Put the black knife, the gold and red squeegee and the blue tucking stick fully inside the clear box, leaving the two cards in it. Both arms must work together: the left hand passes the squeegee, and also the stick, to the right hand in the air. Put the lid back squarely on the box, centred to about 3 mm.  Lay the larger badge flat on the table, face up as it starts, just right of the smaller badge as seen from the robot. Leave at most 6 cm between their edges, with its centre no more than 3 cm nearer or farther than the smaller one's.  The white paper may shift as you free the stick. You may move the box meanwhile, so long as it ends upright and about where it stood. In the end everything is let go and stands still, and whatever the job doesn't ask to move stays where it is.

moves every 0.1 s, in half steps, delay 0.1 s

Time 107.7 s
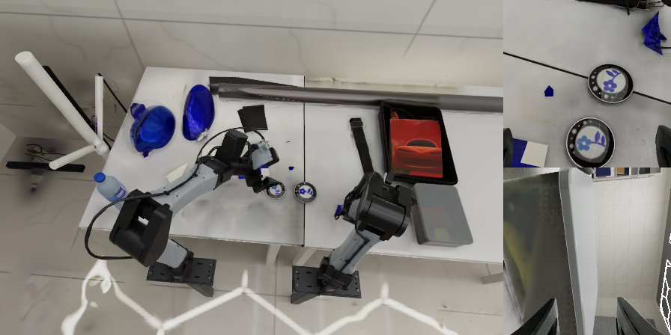C560 R633712334598517496517402496042 L518696358580556522526499404093

R464494479492506503506
R467494480492504503500
R472498478492504503500
R477500478492504503500
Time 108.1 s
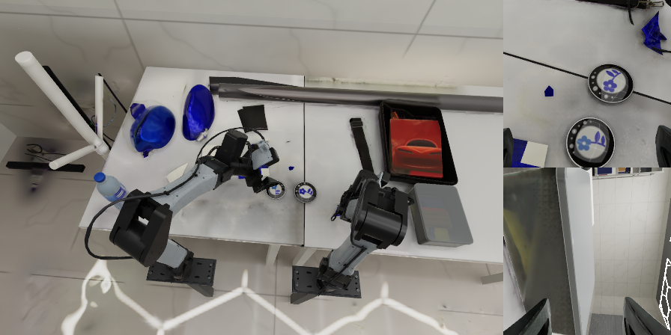C560 R629710333598518496518402497049 L518696358580556522526499404093

R478500481492504503500
R479500484492504503500
R477498483492504503500
R483500484493504501500
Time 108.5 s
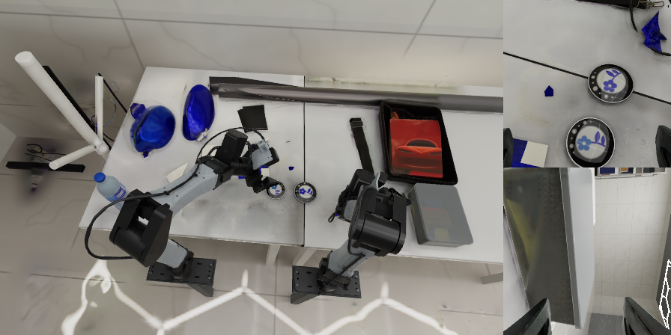C560 R626709332598520496520402499049 L518696358580556522526499404093

R489500486494504499500
R495502487494506499500
R496500489496504498500
R496500489
